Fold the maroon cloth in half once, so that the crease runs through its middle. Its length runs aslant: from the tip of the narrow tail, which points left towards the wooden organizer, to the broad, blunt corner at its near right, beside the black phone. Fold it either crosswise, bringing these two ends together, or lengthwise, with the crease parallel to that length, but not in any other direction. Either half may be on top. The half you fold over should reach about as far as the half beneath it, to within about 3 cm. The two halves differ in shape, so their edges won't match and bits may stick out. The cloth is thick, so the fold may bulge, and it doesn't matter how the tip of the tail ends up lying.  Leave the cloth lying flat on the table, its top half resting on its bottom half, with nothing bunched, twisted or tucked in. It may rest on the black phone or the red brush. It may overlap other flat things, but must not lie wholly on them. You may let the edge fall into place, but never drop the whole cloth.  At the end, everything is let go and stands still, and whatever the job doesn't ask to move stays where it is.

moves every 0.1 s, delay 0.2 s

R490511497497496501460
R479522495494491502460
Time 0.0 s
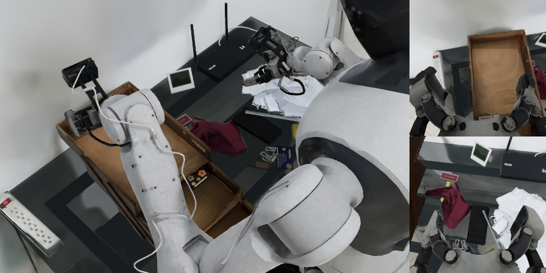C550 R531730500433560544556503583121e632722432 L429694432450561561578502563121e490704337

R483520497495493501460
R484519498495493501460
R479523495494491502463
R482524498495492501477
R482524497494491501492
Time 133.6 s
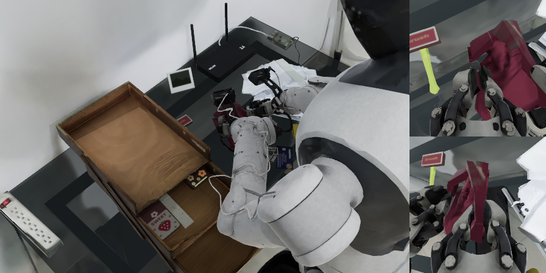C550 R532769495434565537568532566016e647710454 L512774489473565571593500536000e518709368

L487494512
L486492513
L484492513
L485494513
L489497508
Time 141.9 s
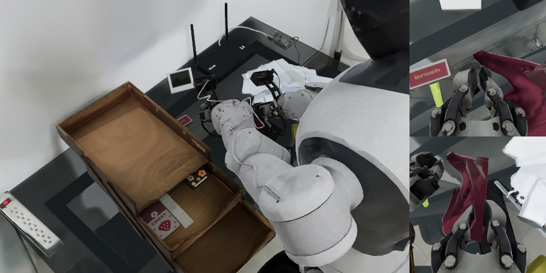C550 R534771495443568546580531552016e645713449 L498775504473566570593500536000e523690392

hold
hold
hold
hold
hold
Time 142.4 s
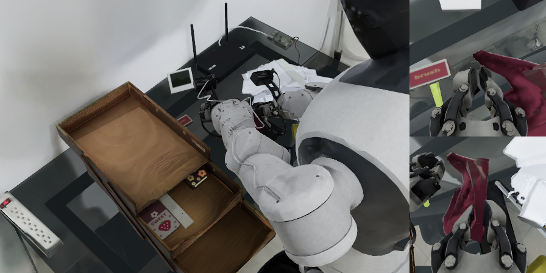C550 R533770495443568546580532552016e645713449 L498775504473565570593500536000e522691390

hold
L503480492
L507461484
L512446477e447533444
L516439475e455520453
L515437477502502499500e463508465
L510442483502502500500
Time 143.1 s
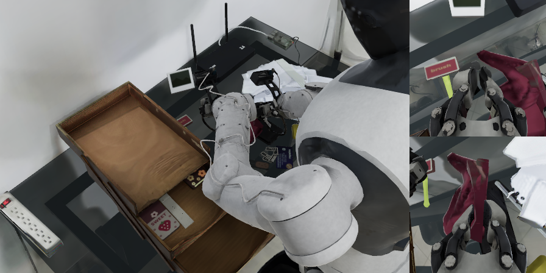C550 R533770495443568546580532552016e645713449 L499762499471567569593501537000e510698379

L504447485
L500447485
L496448484
L493448484502500501500
L487448483502497501500e486493491
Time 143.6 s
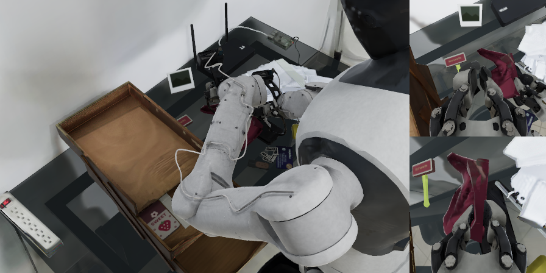C550 R533770495443568546580532552016e645713449 L502735488473567569593500536000e495697368

L485449482502495501500e490495493
L481454480503494500500
L477456479502494501500
L470460477502494502500
L466462476502494502500e484491484
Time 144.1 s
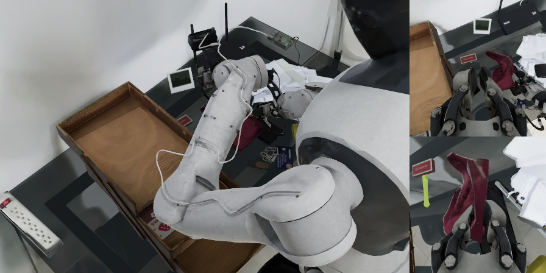C550 R533770495443568546580532552016e645713449 L495711478468565568590500543000e486692364

L466473477501494501500e489496483
L470480480502496501500
L473486481501496501500
L472490480501496501500
L470491480501496501500
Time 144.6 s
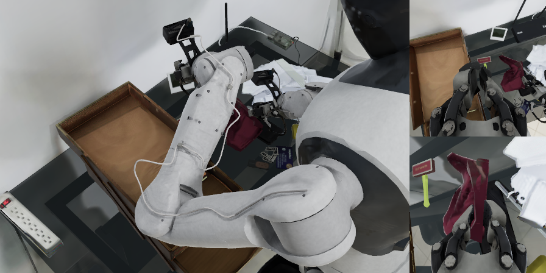C550 R533770495443568546580532552016e645713449 L480696467460563567586501551000e479688356

L469493480500496500500
L470496480500496500500
L469498479501495501500
L472499481501496501500
L483500487
